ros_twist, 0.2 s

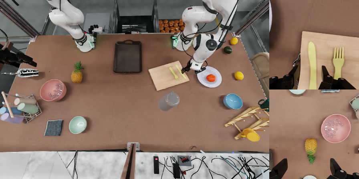R 520 -556 455, -11 0 -99, 4 -100 0, 89. L 351 479 74, -3 -1 -100, 41 -91 -1, 51. Camera 824 28 930, -33 -2 -94, 0 100 -2

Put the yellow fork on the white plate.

right_twist: {linear: {x: 0.000, y: 0.000, z: 0.000}, angular: {x: 0.00, y: 0.00, z: 0.00}}
right_gripper: {position: 0.090}
left_twist: {linear: {x: -0.045, y: -0.192, z: -0.019}, angular: {x: 0.00, y: 0.00, z: 0.00}}
left_gripper: {position: 0.039}
